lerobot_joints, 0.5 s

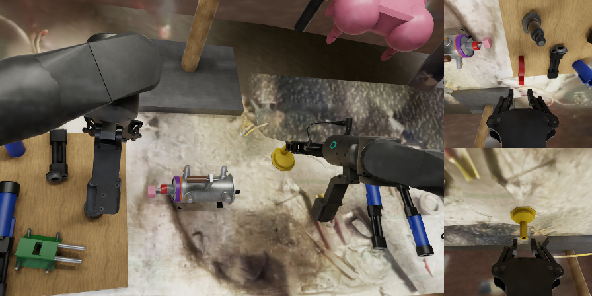R joints 104 50 -124 -110 -43 -11 50, 480 -207 75, 52 1 -86, -2 100 1, 28. L joints -118 41 126 -101 16 -35 -54, 460 186 134, 26 -3 -97, 10 100 0, 29. Camera 154 193 707, 43 -30 -85, -11 -95 28
{"right_j1.pos": 103.6, "right_j2.pos": 49.7, "right_j3.pos": -123.6, "right_j4.pos": -110.4, "right_j5.pos": -42.7, "right_j6.pos": -11.4, "right_j7.pos": 50.5, "right_grip.pos": 38, "left_j1.pos": -118.3, "left_j2.pos": 41.0, "left_j3.pos": 126.3, "left_j4.pos": -101.2, "left_j5.pos": 16.3, "left_j6.pos": -34.8, "left_j7.pos": -53.8, "left_grip.pos": 40}

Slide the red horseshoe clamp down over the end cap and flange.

{"right_j1.pos": 100.3, "right_j2.pos": 47.2, "right_j3.pos": -124.3, "right_j4.pos": -106.0, "right_j5.pos": -44.5, "right_j6.pos": -10.1, "right_j7.pos": 47.7, "right_grip.pos": 39, "left_j1.pos": -118.3, "left_j2.pos": 41.0, "left_j3.pos": 126.3, "left_j4.pos": -101.2, "left_j5.pos": 16.3, "left_j6.pos": -34.8, "left_j7.pos": -53.8, "left_grip.pos": 41}
